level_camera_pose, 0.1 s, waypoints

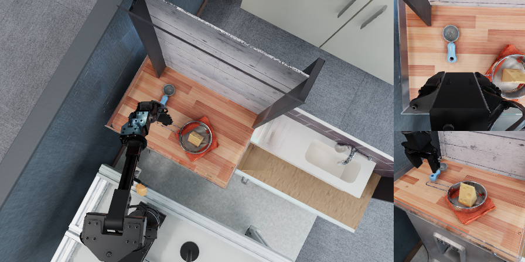R -113 818 121, 8 98 16, 89 0 -45, 50. Camera 902, 0 100 9, 100 0 0
R472704280508598516589500455050

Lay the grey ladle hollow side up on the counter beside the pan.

done
